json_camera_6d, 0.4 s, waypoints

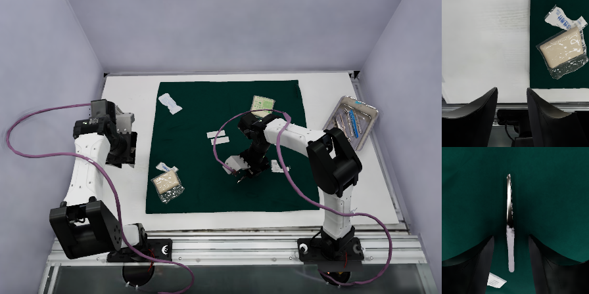R 114 84 1036, -27 67 69, -61 -68 41, 44. L -303 51 904, 0 23 97, 100 -1 0, 38. Camera 963, 0 -49 -87
{"right": {"position": [0.114, 0.084, 1.036], "rotation": [-0.745, 0.306, -0.593, -0.608, -0.677, 0.414], "gripper": 0.044}, "left": {"position": [-0.303, 0.051, 0.904], "rotation": [-0.008, -0.974, 0.227, 1.000, -0.008, 0.001], "gripper": 0.038}}

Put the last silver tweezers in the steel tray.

{"right": {"position": [0.104, 0.090, 1.042], "rotation": [-0.708, 0.278, -0.650, -0.620, -0.685, 0.382], "gripper": 0.000}, "left": {"position": [-0.303, 0.051, 0.904], "rotation": [-0.005, -0.974, 0.228, 1.000, -0.004, 0.003], "gripper": 0.038}}
